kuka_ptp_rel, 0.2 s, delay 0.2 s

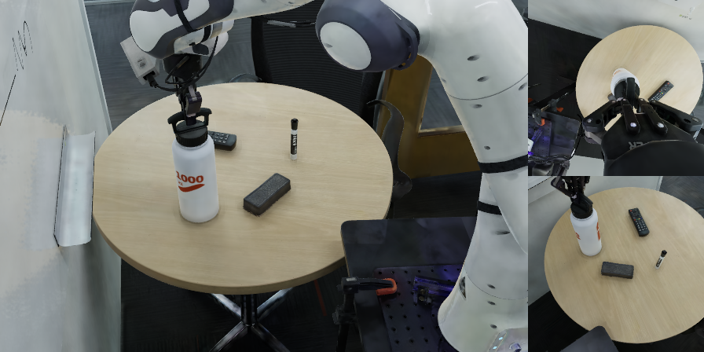R joints -8 32 -38 -99 21 124 106, 431 500 270, 0 0 -100, 94 33 0, 18. Camera -588 398 1010, 74 -4 -67, -6 -100 -1

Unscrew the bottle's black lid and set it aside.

PTP_REL {A1 -0.10, A2 0.19, A3 0.14, A4 -0.05, A5 0.11, A6 0.21, A7 -0.12}
GRIP(0.0)
